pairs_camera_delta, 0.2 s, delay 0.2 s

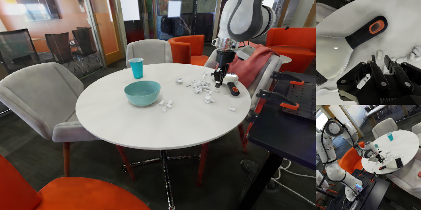R 307 -105 702, 5 84 54, -63 45 -63, 28. Camera 347, -6 -84 -54

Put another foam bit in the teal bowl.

position x=-2 y=+16 z=+4 rotation rx=+0.2 ry=+3.7 rz=+2.0 grip=+1
